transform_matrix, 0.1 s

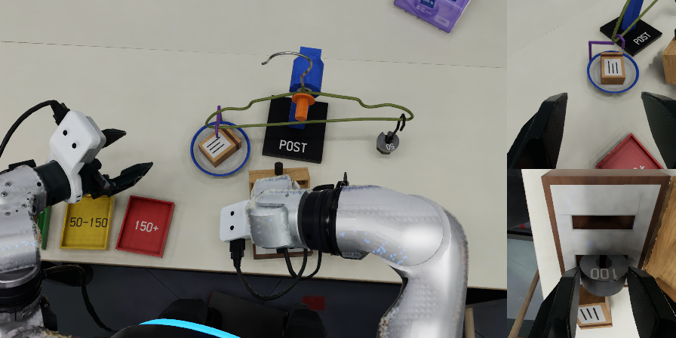R 247 -23 39, 7 -18 -98, 94 34 0, 34. L 267 215 147, 72 -47 -51, -54 -84 1, 57. Camera 82 -9 712, 34 10 -94, 27 -96 0
right matrix: -0.332 0.941 0.068 0.247 0.924 0.338 -0.178 -0.023 -0.191 0.004 -0.982 0.039; gripper: 0.034
left matrix: 0.433 -0.541 0.721 0.267 -0.265 -0.841 -0.471 0.215 0.861 0.013 -0.508 0.147; gripper: 0.057

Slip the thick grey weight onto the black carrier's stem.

right matrix: -0.372 0.924 0.092 0.249 0.907 0.383 -0.173 -0.022 -0.195 0.019 -0.981 0.051; gripper: 0.023
left matrix: 0.432 -0.540 0.722 0.268 -0.265 -0.841 -0.471 0.214 0.862 0.013 -0.507 0.147; gripper: 0.058
